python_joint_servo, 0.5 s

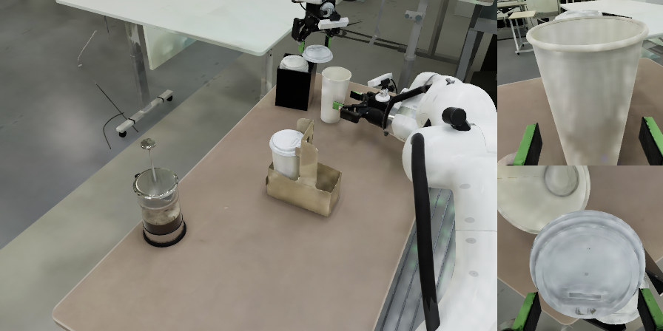R joints 26 10 -24 -97 4 106 -135, 612 -368 208, 0 0 -100, 65 76 0, 80. L joints -65 49 -2 -79 115 123 -131, 487 -326 90, 95 -29 -9, -29 -96 1, 82. Camera 175 821 824, 37 -66 -66, -87 -49 0
right.servo_j([0.446, 0.168, -0.414, -1.693, 0.075, 1.854, -2.364])
right.gripper.move(0.080)
left.servo_j([-1.131, 0.862, -0.042, -1.376, 2.013, 2.143, -2.281])
left.gripper.move(0.082)

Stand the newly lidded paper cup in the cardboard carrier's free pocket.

right.gripper.move(0.075)
left.servo_j([-1.084, 0.977, -0.040, -1.178, 2.004, 2.217, -2.208])
